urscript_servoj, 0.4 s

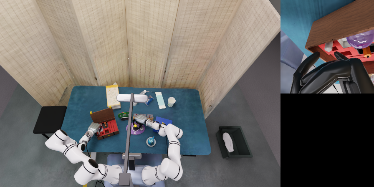R joints 70 -95 -7 -55 -88 39 40, 427 -17 46, -51 58 -64, 75 66 -1, 41, tips -24 99 118, -42 131 139, -43 79 93, -54 79 74, -68 84 61. L joints -47 -63 12 -106 50 54 26, 350 307 82, -20 -48 -85, 97 -21 -11, 26, tips 30 95 118, 53 119 135, 49 78 87, 63 78 74, 72 83 55. Camera -123 -33 1402, 56 -2 -83, 0 -100 2
servoj([1.2229, -1.6652, -0.1149, -0.9580, -1.5404, 0.6876, 0.6973]) # right
rq_move(152) # right
set_thumb([-0.024, 0.099, 0.118]) # right
set_index([-0.042, 0.131, 0.139]) # right
set_middle([-0.043, 0.079, 0.093]) # right
set_ring([-0.054, 0.079, 0.074]) # right
set_little([-0.068, 0.084, 0.061]) # right
servoj([-0.8185, -1.0993, 0.2104, -1.8583, 0.8731, 0.9510, 0.4473]) # left
rq_move(187) # left
set_thumb([0.030, 0.095, 0.118]) # left
set_index([0.053, 0.119, 0.135]) # left
set_middle([0.049, 0.078, 0.087]) # left
set_ring([0.063, 0.078, 0.074]) # left
set_little([0.072, 0.083, 0.055]) # left

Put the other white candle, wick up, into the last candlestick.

servoj([1.2433, -1.5996, -0.1460, -0.9595, -1.5933, 0.7086, 0.7967]) # right
rq_move(136) # right
set_thumb([-0.024, 0.099, 0.117]) # right
servoj([-0.8039, -1.1556, 0.2119, -1.8147, 0.8649, 0.9654, 0.4658]) # left
rq_move(195) # left
